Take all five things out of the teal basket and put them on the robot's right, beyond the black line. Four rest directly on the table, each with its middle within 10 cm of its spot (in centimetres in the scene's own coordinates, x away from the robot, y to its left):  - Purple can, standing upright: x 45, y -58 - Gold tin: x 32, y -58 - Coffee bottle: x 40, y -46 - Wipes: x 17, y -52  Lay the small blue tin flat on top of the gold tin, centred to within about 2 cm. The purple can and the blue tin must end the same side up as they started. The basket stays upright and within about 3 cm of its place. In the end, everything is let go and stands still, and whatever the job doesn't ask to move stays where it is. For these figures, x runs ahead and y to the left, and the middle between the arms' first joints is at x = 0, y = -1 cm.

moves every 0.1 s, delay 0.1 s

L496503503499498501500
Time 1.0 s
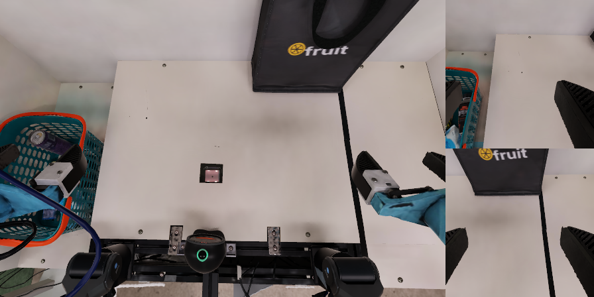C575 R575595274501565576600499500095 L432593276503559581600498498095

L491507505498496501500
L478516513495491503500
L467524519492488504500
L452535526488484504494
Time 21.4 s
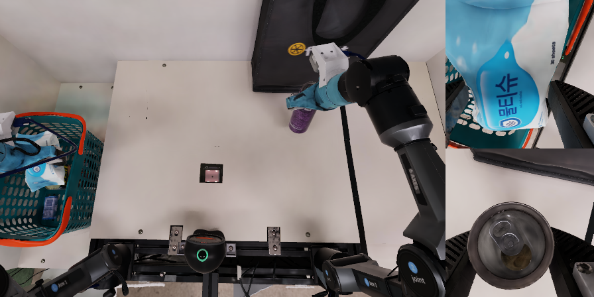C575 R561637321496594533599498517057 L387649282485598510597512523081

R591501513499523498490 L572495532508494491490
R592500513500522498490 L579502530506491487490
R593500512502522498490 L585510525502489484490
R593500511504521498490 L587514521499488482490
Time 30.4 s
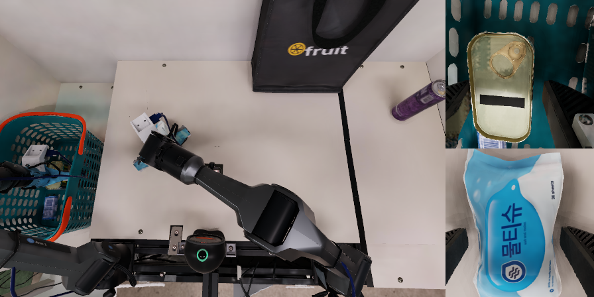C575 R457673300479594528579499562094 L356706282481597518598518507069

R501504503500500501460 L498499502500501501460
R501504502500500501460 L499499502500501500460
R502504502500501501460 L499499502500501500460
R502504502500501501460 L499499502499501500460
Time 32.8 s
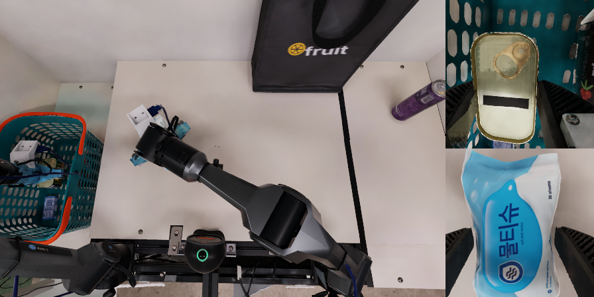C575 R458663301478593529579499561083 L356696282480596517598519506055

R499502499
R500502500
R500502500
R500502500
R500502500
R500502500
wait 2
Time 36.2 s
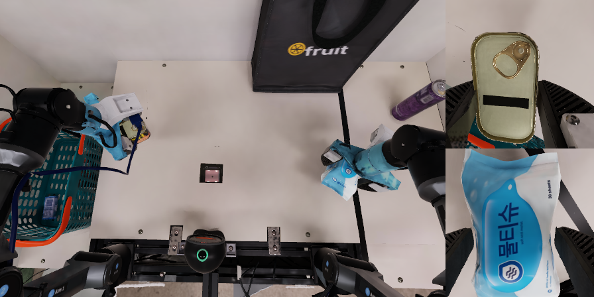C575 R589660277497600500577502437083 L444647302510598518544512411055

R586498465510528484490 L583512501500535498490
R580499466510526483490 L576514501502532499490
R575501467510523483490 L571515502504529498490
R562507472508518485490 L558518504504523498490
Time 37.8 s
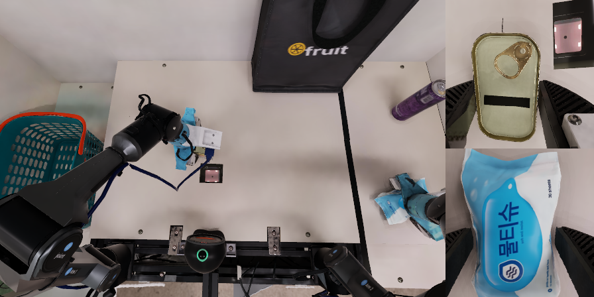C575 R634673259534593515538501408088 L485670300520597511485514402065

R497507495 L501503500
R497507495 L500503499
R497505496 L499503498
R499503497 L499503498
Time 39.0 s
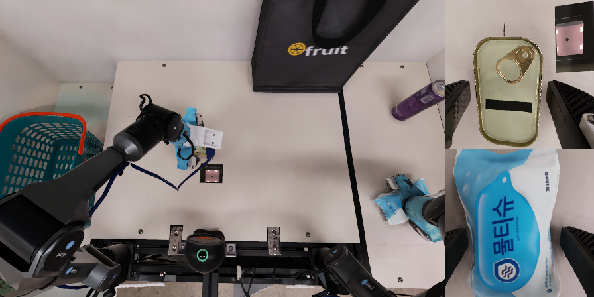C575 R634674258533593514537501407094 L486670301521597511485515402077

R494465498 L494460494499500501500
R489458502499495501500 L484454494500499502500
R483457505498491501500 L473454495501497503500
R467462512495481504500 L450464494501495505507
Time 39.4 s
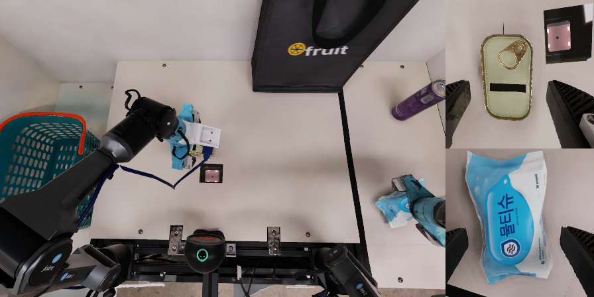C575 R632665256532594512538499408094 L484660298520597510485513402077

R454467519494474507500 L433471493501493507507
R440474527494466509493 L418480491501492510513
R430479532494461511493 L409488488500491512510
R425484534495457512492 L405494486500491514506
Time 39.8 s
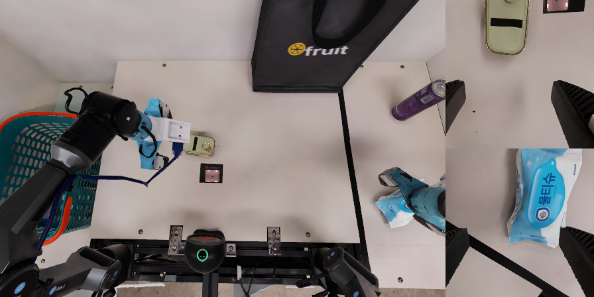C575 R617656262522597513563496423090 L463651297513598513493514401090

R423486534496456512500 L404496484500491515500
R422488534497455511500 L405497482499491516500
R420489533498455510500 L406498479498491516500
R418490532499454510500 L407499475496490516500
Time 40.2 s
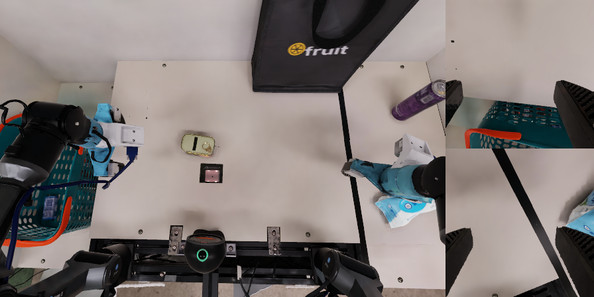C575 R593653273504599514592502462084 L432651293497599514502514401093

R417489530500454509500 L407501472494489516500
R414489528502454508500 L409505468492487515500
R413488526503454508500 L411509466491485514500
R410487524504454507500 L415521464492480510500
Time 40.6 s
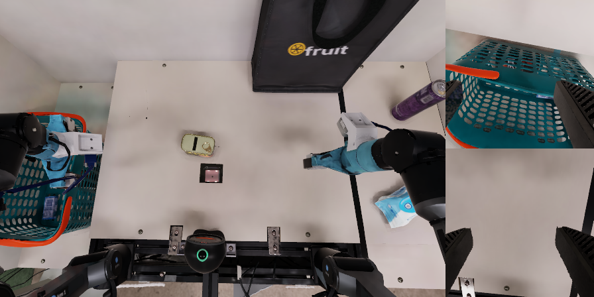C575 R567651283489599511599510512084 L403652285480598506515509402093

R409487522505454506500 L419531463493477507500
R407486520507454505500 L426542463496475505500
R406486517508455504500 L431549463498474504500
R405487515510456504500 L440557464498480505500
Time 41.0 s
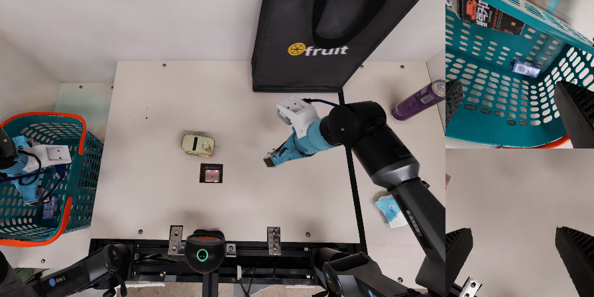C575 R538648291479597508580512559084 L377663273475596492540503408093

R405489513510456503500 L446562466498486505500
R408493510511459503500 L459562472496497504500
R412497508511462502500 L469560477495505503500
R425505505510469502500 L479550484495507503500
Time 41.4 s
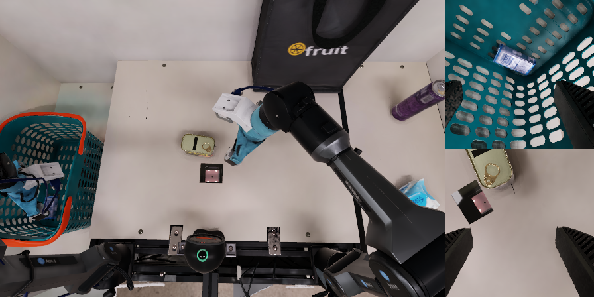C575 R509647297474596507544505590084 L361684262473595485553501415093

R435512505509475502500 L485542489497506502500
R454519505507483502500 L489528494499503502500
R467522505506490502500 L492519497
R479517504504495502500 L494509499
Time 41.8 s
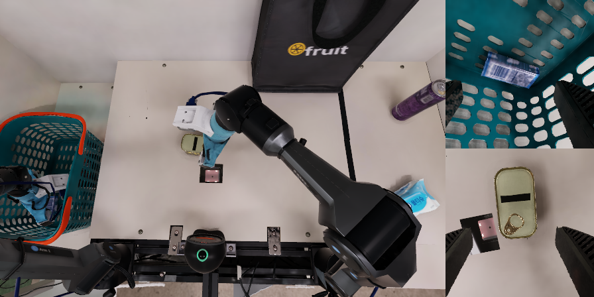C575 R490654297472596506520500598084 L357698258471594483547499412093

R486511503503497502500 L497504499
R491505501502498502500 L498501499
R493500499501498502500 L498500499
R493497498501498502500 L498500498
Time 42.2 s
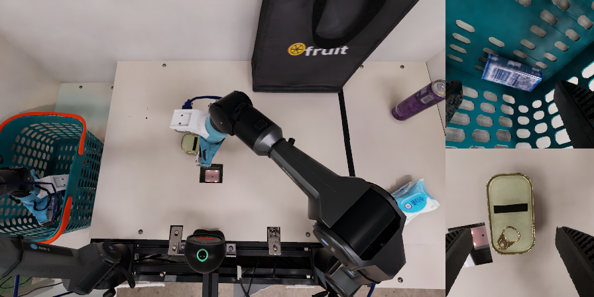C575 R488659299472596508518497598084 L357699259471594484547500412093

R494496498501498502500 L498500498
R494496498
R494496498
R494496498
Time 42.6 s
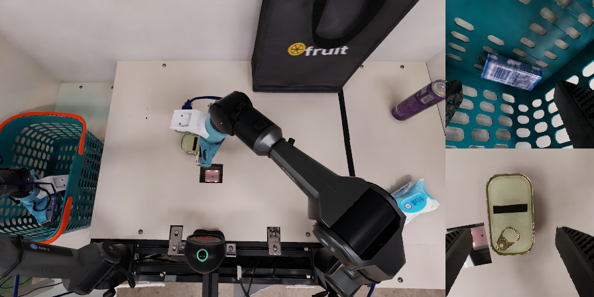C575 R488659299472596508518497598084 L356699258470594484547500412093

R495496498
R496497498
R498497500
R499497500
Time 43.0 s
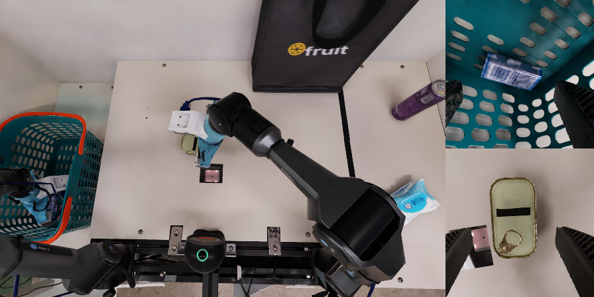C575 R487659299471595508517497599084 L356699258470594484547500412093

R499498501
R500498501
R500498501
R500498501
R500498501
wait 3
R499504501 L498503499
R497509501 L496507498
R494522501 L492517495500501500500
R492535501 L489524494500502500500
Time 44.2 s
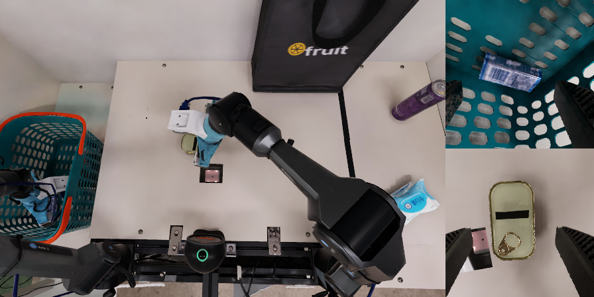C575 R486658299470595509517496599084 L356700258470594484547499412093

R492543499 L489526495
R494545498498499498500 L490524498
R496535498 L491516501
R497525498 L492510502
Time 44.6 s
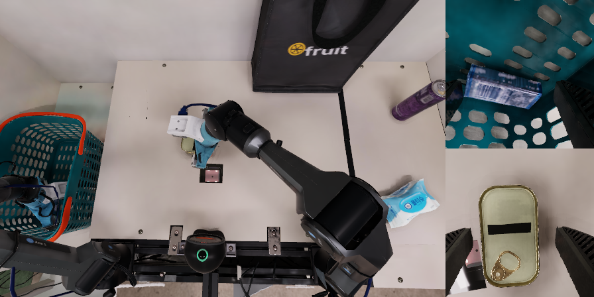C575 R483667300469595509517496598084 L354709255471594483545498411093

R499516497 L494504501
R500511497 L494500501
R502510496498499498460 L495499501500500501460
R502510496498499498460 L495499501500500501460
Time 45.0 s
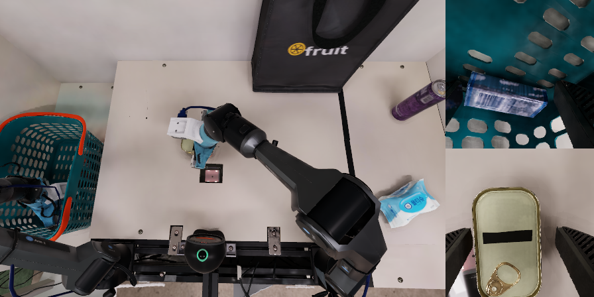C575 R482671301469594510516495599084 L353712255471594484545499411093

R502510496498500498460 L496499501500500501460
R502509496498500498460 L495498501500500501460
R502508496498500498460 L496498501500500501460
R502508497499500499460 L497499501
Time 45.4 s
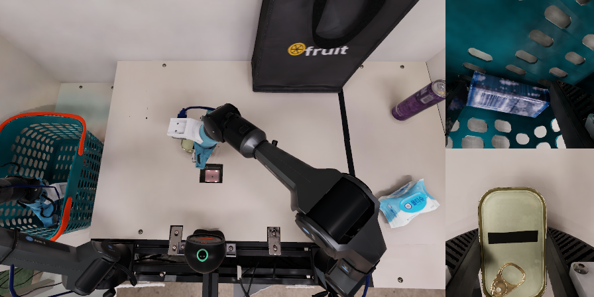C575 R482672301469594509516496599053 L353712255471594484545499411083

R502501497 L499494501
R502495497 L500489501
R503484497 L502479502
R504474496 L503469503
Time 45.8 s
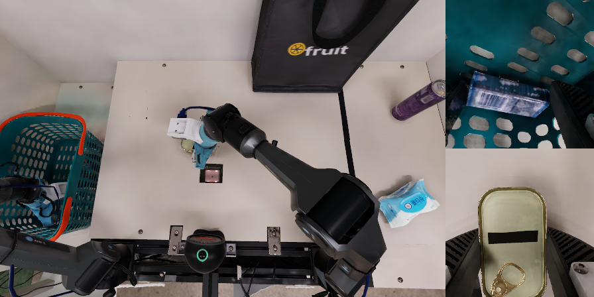C575 R482672301469594509516496599053 L352711255471594484545499411083

R504471498 L503471502
R502470501 L505478502
R498471505504500503490 L505487501
R497474507505500503490 L504493500
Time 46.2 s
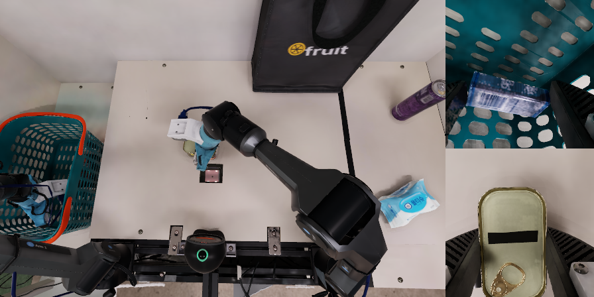C575 R484670298472596504515500599053 L352703256470594484546500411083

R497476507504500503490 L503495500
R497478507504501503490 L503497500
R497479506504501503490 L503496500
R497480506504501503490 L503496500
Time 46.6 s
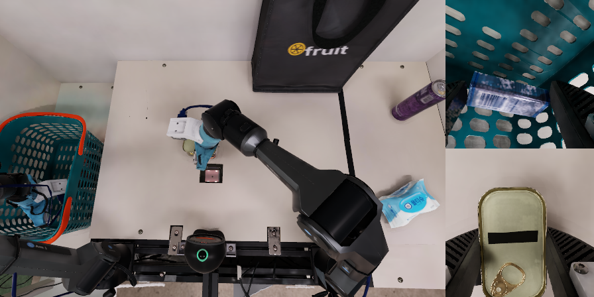C575 R484668298472596505515500599053 L352702256470594484546500411083

R497482506504500503490 L502497500
R498487504503500502490 L503499499
R499494502 L502501499
hold
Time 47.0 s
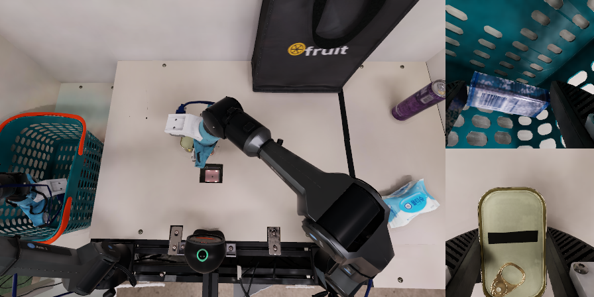C575 R483664299470595508516496599053 L353701256470594484545500411083

hold
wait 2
R506501501498502499490 L502495502500498500490
R512501501497503499490 L503490504501496501490
R528502503495508497490 L507476511502493502490
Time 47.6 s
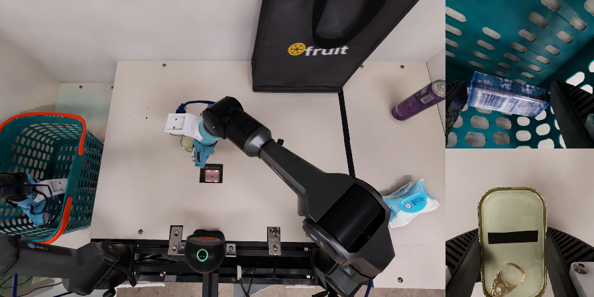C575 R483663299470595508516497599053 L353701256470594484546499411083

R542503506493513496490 L510464517504490503490
R564504508489521494490 L518449525506488502490
R579505509487526493490 L523438531508487502490
R589505508487529492490 L533433536507496500490
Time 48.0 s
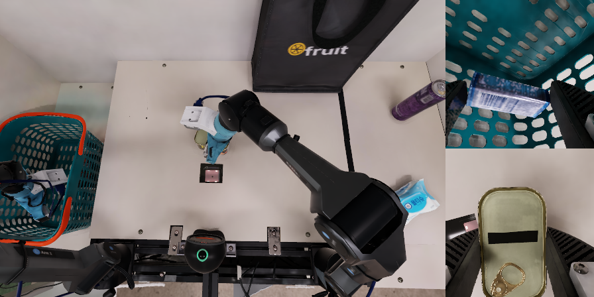C575 R497663301475597505531503595053 L358689261470594483556503417083

R593505507487531492490 L541433537506504498490
R593504505488532492490 L551439536501519497490
R593504503489533493490 L557444535497529498490
R593503501491534493490 L561452533495537499490
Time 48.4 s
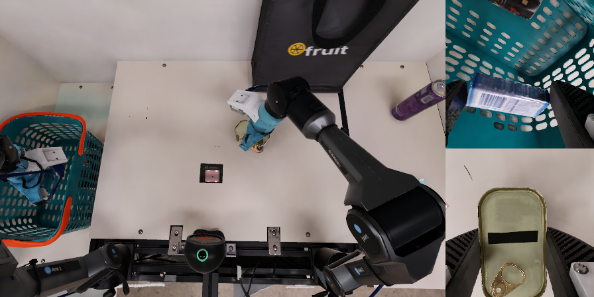C575 R522663305482598501558510581053 L370670272470595489553507415083

R593502499492535494490 L562458532495541500490
R593501497494535494490 L566468531496542500490
R593501495495536494490 L570474531497543499490
R592501493497536495490 L576484529498543498490
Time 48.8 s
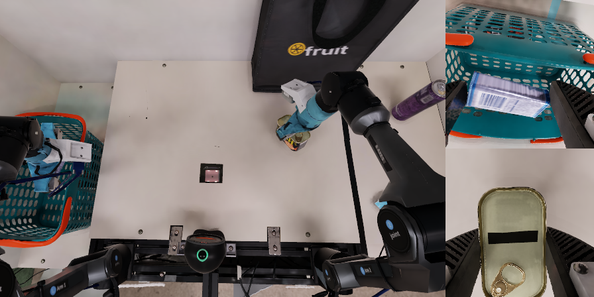C575 R556662308489599501588509547053 L395656283468595498504500400083

R592500492498536495490 L580490528498543497490
R591499491501536495490 L583496526499542497490
R591498490502536495490 L584499524499541496490
R591498489504536494490 L585502522500540497490
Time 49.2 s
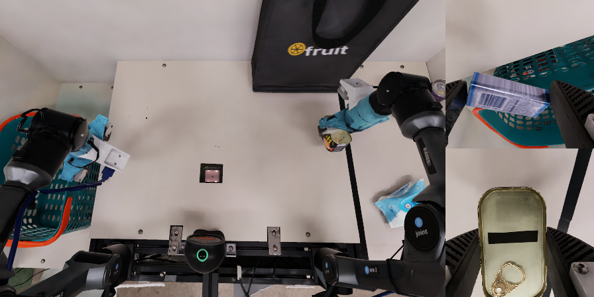C575 R583661307495600504599504513053 L418653289473596508462497408083

R591497490507536494490 L587504522501540497490
R591496491509536493490 L589507521504540498490
R591495491511535493490 L590508521505540499490
R586497492512532493490 L586510519507538499490
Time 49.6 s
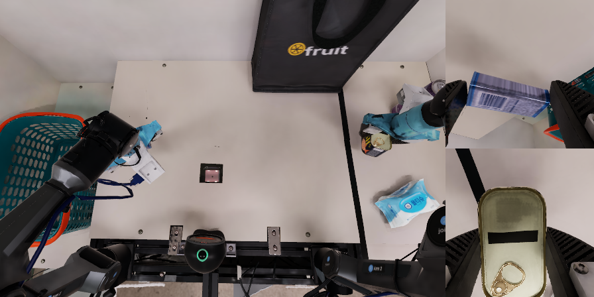C575 R616659303506599511594498467053 L449655293482597518421497438083

R581500493512529493490 L582511518508536500490
R568508494510524494490 L569515516509531500490
R558513494509520494490 L559517515509526501490
R540522496506513496490 L541523514507518500490
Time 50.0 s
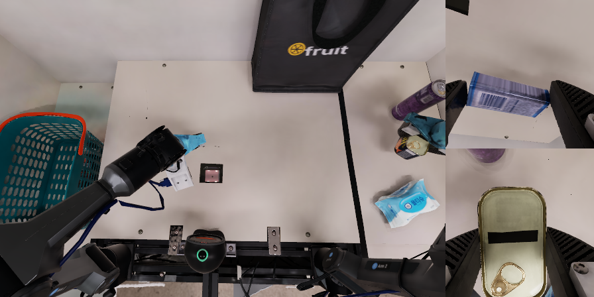C575 R641659301518597519579498439053 L474661296491596528404499472083

R527529498504509497490 L528529512505512500490
R514537498502504499490 L515533509503506499490
R507541498 L507535507502503500490
R505534498 L504528505
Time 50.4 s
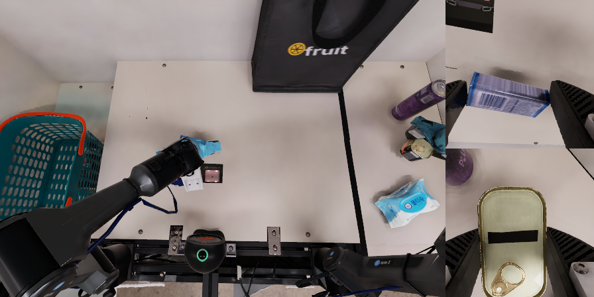C575 R649666300523595522573498431053 L481670298494594532401499485083

R504526499 L504520505
R503515499 L505510505
R503510499 L505504505
R501511497499501500526 L504503504502501499514
